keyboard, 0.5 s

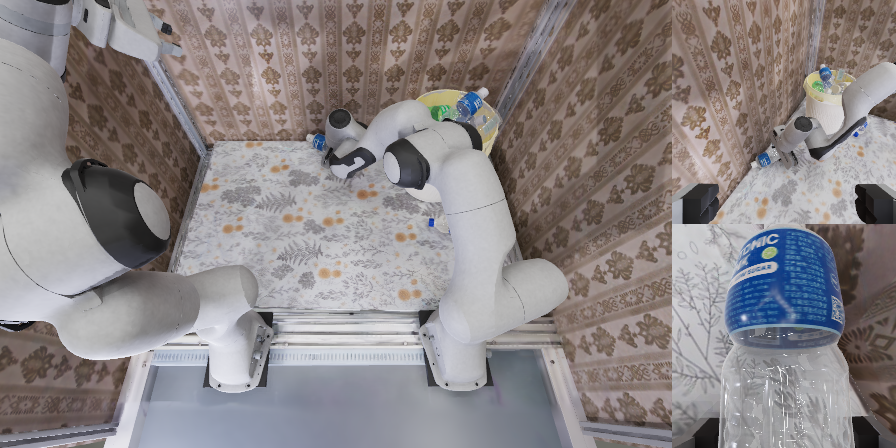R -22 919 866, -6 91 41, 49 -33 81, 61. L -351 352 646, 66 66 34, 47 -1 -89, 77. Camera 952, -2 87 49, 100 3 0

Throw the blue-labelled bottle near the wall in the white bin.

R> r20 s8 x6
